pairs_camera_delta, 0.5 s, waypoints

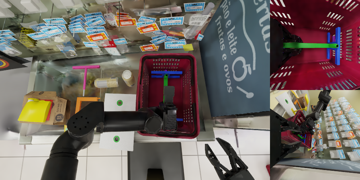R 313 213 548, -44 -81 39, 89 -45 6, 47. L 181 83 818, 15 -12 98, 99 3 -14, 22. Camera 882, -13 -23 -96

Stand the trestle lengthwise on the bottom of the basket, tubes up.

R: position x=+0 y=+0 z=+0 grip=+1 | L: position x=+0 y=+4 z=+3 rotation rx=-0.3 ry=-0.2 rz=+0.1 grip=-22
